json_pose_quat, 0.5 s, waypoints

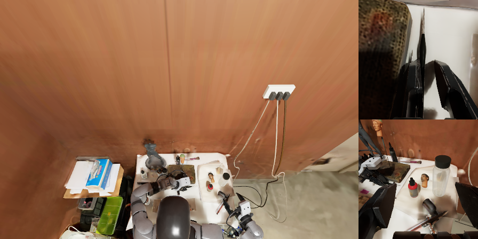R 171 -281 184, 90 37 -25, 37 -93 -6, 80. L 272 -48 11, 8 -60 -79, -99 -17 3, 18. Camera -54 -10 1087, 65 1 -76, 1 -100 0
{"right": {"position": [0.171, -0.281, 0.184], "rotation": [0.138, -0.779, -0.130, -0.597], "gripper": 0.080}, "left": {"position": [0.272, -0.048, 0.011], "rotation": [0.217, 0.726, -0.608, 0.238], "gripper": 0.018}}

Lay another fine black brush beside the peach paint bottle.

{"right": {"rotation": [0.138, -0.779, -0.130, -0.598]}, "left": {"position": [0.270, -0.054, 0.013], "rotation": [0.219, 0.718, -0.614, 0.244]}}
